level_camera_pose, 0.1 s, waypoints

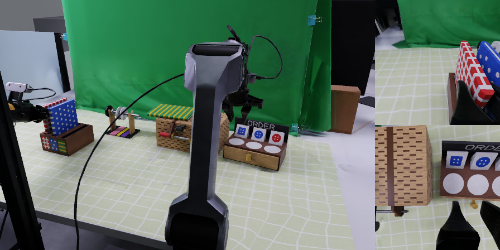R 151 335 839, 14 93 34, 90 2 -43, 33. L -474 352 938, 37 31 88, 92 0 -39, 25. Camera 490, 0 39 92, 100 0 0
R538584460514593534590502457033 L381588484537531588592500461025

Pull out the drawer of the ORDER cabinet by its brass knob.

R541585456514594532590501456034 L381587483537531587592500461026
